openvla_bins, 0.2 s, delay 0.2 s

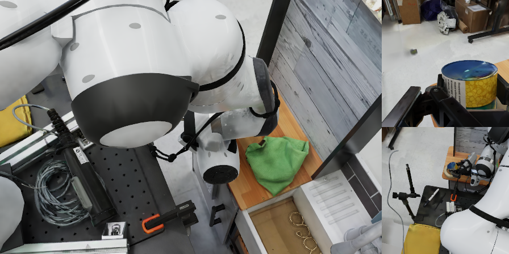R 44 -116 1016, -4 -61 79, 100 -2 3, 64. Camera 923, 0 -46 -89

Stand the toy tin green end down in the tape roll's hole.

128 128 128 127 128 128 70
